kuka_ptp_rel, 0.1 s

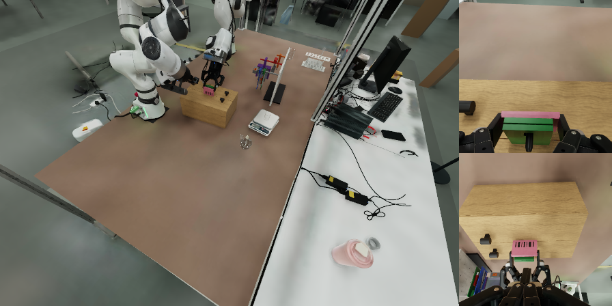R joints -57 -38 30 -149 48 82 41, 309 -471 306, -7 67 -74, -99 -11 0, 0. L joints -68 51 -7 -76 -40 171 51, 318 -330 189, 9 -74 -67, -99 -12 0, 67. Camera 847 -1159 868, -23 55 -81, 88 47 7

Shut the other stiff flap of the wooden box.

L: GRIP(27.9)
